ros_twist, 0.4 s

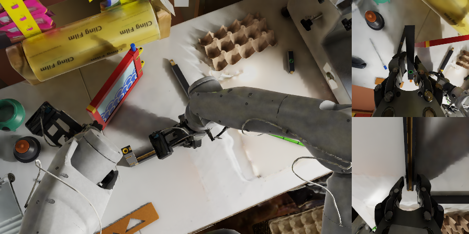R 440 -123 13, -1 26 -97, 100 5 0, 32. L 504 110 187, 52 8 -85, 44 -88 19, 18. Camera 200 2 1063, 28 -12 -95, -39 -92 0

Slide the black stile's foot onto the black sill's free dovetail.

right_twist: {linear: {x: 0.000, y: 0.000, z: 0.000}, angular: {x: 0.00, y: 0.00, z: 0.00}}
right_gripper: {position: 0.033}
left_twist: {linear: {x: 0.125, y: -0.228, z: 0.119}, angular: {x: -0.14, y: -0.91, z: -0.98}}
left_gripper: {position: 0.003}
